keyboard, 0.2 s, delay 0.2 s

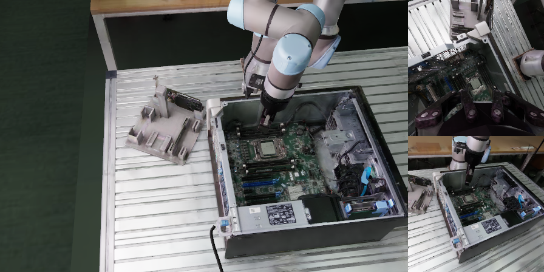R 174 884 638, -5 99 13, 35 -10 93, 53. Camera 1055, 0 83 55, 100 0 0

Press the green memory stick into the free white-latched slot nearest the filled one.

> a53 w9 i3 e13 j2 x18
